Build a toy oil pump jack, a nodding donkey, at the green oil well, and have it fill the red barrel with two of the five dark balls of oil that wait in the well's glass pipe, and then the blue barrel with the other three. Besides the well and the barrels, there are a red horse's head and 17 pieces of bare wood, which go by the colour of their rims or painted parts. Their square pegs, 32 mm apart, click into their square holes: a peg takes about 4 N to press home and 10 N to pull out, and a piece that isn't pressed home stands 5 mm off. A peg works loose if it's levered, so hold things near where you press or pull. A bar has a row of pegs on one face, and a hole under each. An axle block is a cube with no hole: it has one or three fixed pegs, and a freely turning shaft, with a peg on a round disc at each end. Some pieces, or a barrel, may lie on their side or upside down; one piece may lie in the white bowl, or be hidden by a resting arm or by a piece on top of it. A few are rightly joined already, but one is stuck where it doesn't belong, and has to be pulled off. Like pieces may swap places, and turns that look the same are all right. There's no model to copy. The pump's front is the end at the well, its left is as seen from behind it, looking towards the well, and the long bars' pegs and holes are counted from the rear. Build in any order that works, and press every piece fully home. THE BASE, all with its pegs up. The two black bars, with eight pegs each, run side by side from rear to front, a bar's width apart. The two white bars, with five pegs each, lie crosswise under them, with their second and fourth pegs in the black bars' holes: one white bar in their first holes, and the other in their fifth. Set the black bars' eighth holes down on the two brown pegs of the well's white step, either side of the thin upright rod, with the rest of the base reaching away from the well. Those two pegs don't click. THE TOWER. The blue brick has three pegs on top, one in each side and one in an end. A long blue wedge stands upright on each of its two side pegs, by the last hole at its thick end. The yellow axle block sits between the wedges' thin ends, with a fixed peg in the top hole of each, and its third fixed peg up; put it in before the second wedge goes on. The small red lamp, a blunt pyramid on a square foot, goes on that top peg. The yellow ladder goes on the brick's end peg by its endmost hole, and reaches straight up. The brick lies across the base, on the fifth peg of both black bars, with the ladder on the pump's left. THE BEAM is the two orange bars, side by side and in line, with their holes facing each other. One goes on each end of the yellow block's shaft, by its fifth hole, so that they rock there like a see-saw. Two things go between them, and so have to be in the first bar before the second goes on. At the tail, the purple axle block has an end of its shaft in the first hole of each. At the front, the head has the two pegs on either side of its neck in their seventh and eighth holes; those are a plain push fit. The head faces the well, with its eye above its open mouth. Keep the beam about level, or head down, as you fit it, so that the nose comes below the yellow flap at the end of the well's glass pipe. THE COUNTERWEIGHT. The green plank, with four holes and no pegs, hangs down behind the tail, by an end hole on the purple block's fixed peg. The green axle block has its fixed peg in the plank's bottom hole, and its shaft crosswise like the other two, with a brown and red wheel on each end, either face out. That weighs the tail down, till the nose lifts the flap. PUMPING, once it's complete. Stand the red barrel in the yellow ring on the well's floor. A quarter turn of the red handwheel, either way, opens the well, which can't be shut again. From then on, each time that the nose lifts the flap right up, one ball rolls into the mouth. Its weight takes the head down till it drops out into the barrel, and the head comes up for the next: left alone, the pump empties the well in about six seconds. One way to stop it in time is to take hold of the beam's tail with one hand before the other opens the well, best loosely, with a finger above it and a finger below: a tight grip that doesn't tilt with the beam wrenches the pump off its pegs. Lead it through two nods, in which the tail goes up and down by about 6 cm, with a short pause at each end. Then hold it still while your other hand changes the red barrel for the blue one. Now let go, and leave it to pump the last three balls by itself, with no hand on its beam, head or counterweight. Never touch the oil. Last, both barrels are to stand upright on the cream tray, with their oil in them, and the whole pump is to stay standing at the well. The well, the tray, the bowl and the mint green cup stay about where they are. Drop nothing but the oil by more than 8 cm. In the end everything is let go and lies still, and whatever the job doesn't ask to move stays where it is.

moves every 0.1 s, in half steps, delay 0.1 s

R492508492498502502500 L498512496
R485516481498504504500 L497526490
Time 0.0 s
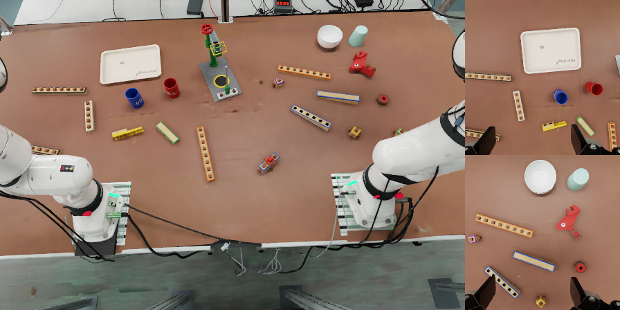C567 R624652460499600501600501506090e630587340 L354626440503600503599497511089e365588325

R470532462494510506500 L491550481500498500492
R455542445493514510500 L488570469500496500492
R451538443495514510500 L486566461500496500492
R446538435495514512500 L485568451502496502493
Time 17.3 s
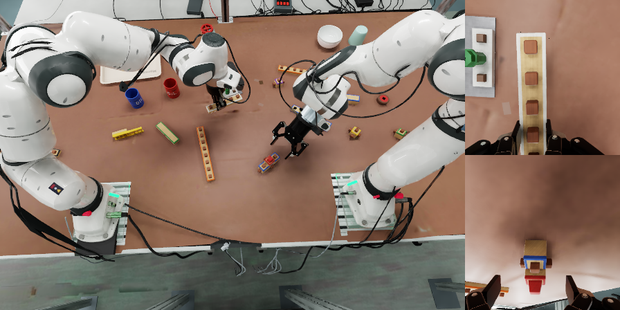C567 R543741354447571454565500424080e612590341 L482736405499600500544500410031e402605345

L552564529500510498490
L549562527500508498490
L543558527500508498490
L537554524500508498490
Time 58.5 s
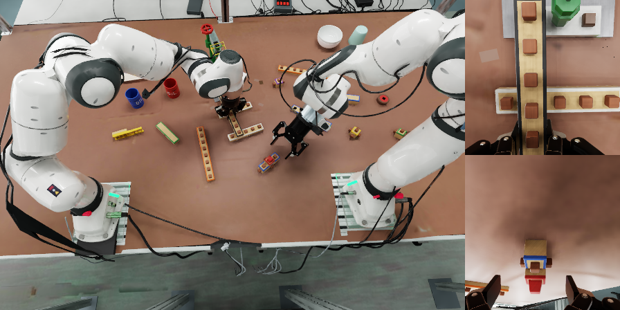C567 R543741354446570453565499424080e612590342 L495751402500600500593500538032e411617352

L500504502
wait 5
L500504500
hold
L500504500
L500504500498502500490
L498504500
L498504500
L498504500
L498504500
L498504500
L498504500
L498504500
L498504500
hold
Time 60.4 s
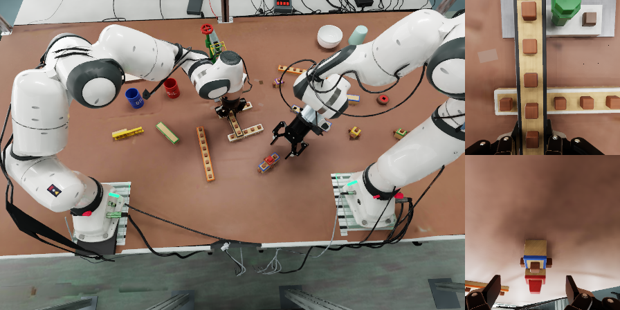C567 R543741354446570453565499424080e612590342 L495751402500600501593500537032e411617352

hold
hold
hold
hold
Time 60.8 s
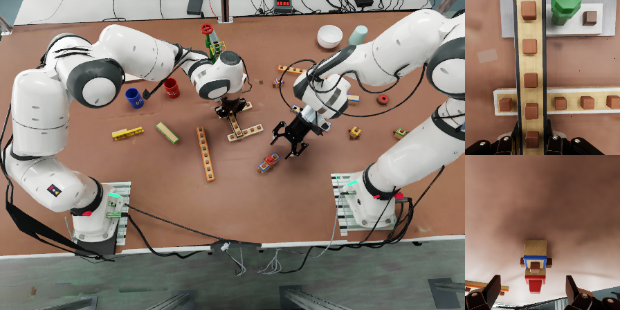C567 R543741354446570453565499424080e612590342 L495752402500600500593500537032e411618352

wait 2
L500502500
L500506500
L500508500
L500510500
L500514500
L500518500
L500522500
L500526500
L500530500
L500534500
L500538500
L500542500
L500544500
L500546500
L500546500
L500546500
L500546500
L500546500
L500540500
L500534500
L500526500
L500518500
L500512500
L500508500
L500508500
L500508500
L500508500
L500508500
L500508500
L500508500
L500508500
L500508500
L500508500
L500508500
L500508500
L500508500
L500508500
L500508500
L500508500
L500512500
L500516500
L500520500
L500524500
L500528500
L500532500
L500532500498498502490
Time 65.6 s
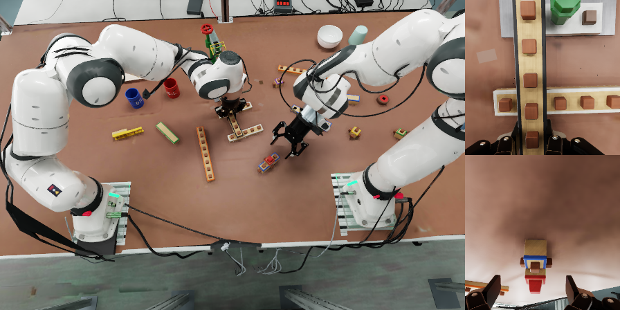C567 R543741354446570453565499424080e612590342 L495752402500600500593500536032e411618353

L500532500498498504490
L500532500498498506490
L500532500498498506490
L500532500498498506490
L500532500
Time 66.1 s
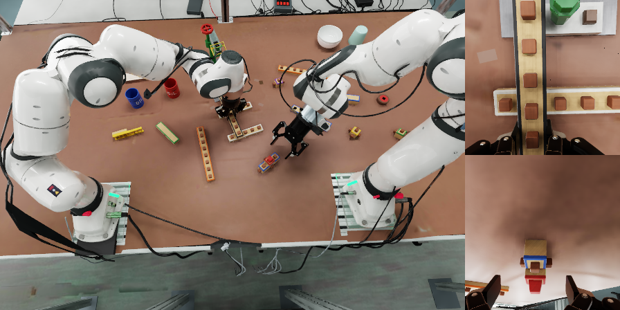C567 R543741354446570453565499424080e612590342 L495752402499600499593502536032e411618353

L500532500
L500532500
L500532500500498500490
L500532500
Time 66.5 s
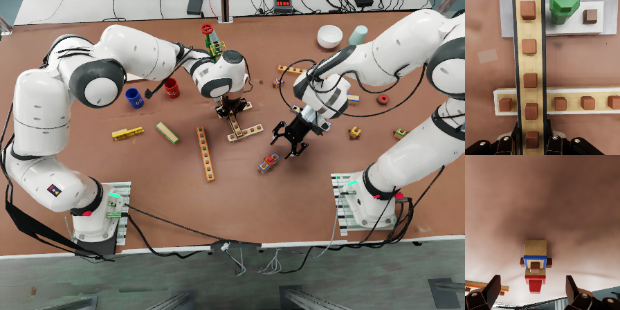C567 R543741354446570453565499424080e612590342 L495752402498600499593503536032e412619353

L500532500502498496490
L500532500
L500532500502498494490
L500532500504498492490
L500532500505498490490
L500530500505498490490
L500524500505498490490
L500524500505498490490
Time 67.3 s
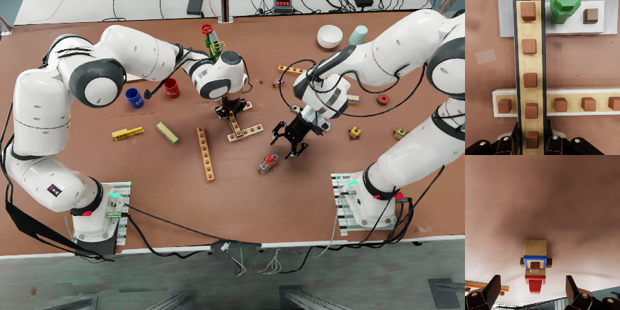C567 R543741354446570453565499424080e612590342 L495753402499600500593501536032e411619353

L500524498502498492490
L500524498502498494490
L500524498
L500524498502498496490
